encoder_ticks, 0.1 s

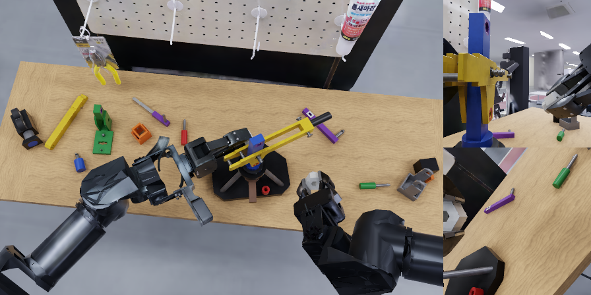R joints -88 -57 116 -131 90 -28 68, 428 -173 254, 78 0 -62, -39 78 -49, 32. L joints -22 31 -40 -92 -55 -22 3, 494 -12 300, 54 -84 2, 0 -2 -100, 20. Camera 136 -7 1164, 36 4 -93, 11 -99 0
1048,1396,3363,554,3071,1735,2819,32,1796,2400,1593,996,1426,1800,2086,20

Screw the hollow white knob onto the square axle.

1057,1399,3397,536,3191,1724,2823,0,1796,2400,1593,996,1426,1800,2086,0
